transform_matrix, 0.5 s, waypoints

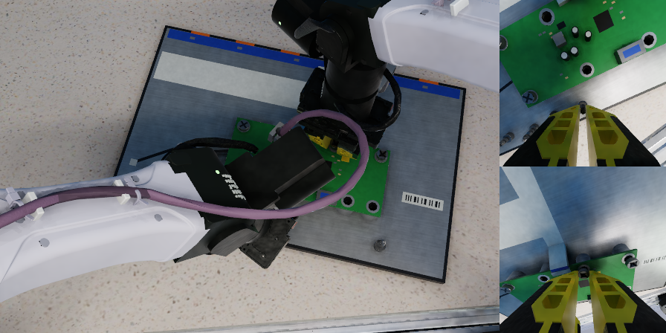R 269 -111 47, -8 -1 -100, -53 -85 5, 14. L 184 -10 34, 25 -22 -94, -68 -73 -1, 7. Camera -19 31 711, 37 -5 -93, -8 -100 2
right matrix: 0.843 -0.531 -0.084 0.269 -0.534 -0.846 -0.009 -0.111 -0.066 0.053 -0.996 0.047; gripper: 0.014
left matrix: 0.690 -0.680 0.248 0.184 -0.644 -0.733 -0.219 -0.010 0.331 -0.009 -0.944 0.034; gripper: 0.007

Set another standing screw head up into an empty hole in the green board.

right matrix: 0.856 -0.514 -0.058 0.266 -0.508 -0.856 0.095 -0.113 -0.098 -0.052 -0.994 0.062; gripper: 0.019
left matrix: 0.724 -0.661 0.200 0.184 -0.588 -0.742 -0.322 -0.009 0.361 0.116 -0.925 0.052; gripper: 0.000
